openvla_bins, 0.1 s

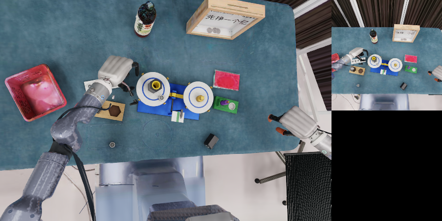R 417 55 872, -42 23 88, -69 -71 -14, 35, tips -14 95 125, -27 130 139, -29 76 89, -43 78 74, -58 79 61. L -106 -101 779, 53 29 80, 31 -94 13, 38, tips 7 92 124, 26 124 144, 23 80 76, 40 82 68, 57 81 60. Camera 894, 25 -5 -97

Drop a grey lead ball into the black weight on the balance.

128 128 128 128 128 128 97 128 128 128 128 128 128 128 128 128 128 128 128 128 128 128 121 126 134 131 118 129 70 128 129 127 128 126 128 128 128 128 128 128 128 128 128 128
